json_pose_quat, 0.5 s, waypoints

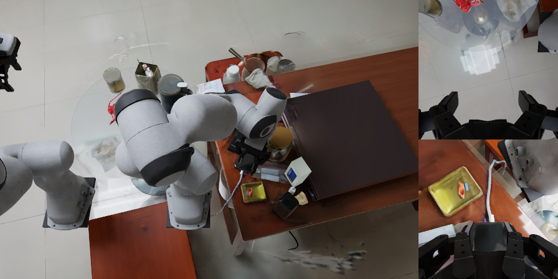R 73 -466 149, -32 19 -93, 44 90 4, 40. L 292 359 370, 0 2 -100, -100 1 0, 85. Camera -391 -327 1260, 45 1 -89, 0 -100 0
{"right": {"position": [0.073, -0.466, 0.149], "rotation": [0.178, -0.216, -0.958, -0.060], "gripper": 0.040}, "left": {"position": [0.292, 0.359, 0.370], "rotation": [0.008, -0.705, 0.709, 0.006], "gripper": 0.085}}

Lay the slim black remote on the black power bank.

{"right": {"position": [0.200, -0.433, 0.131], "rotation": [0.155, -0.227, -0.961, -0.036]}, "left": {"position": [0.292, 0.359, 0.371]}}
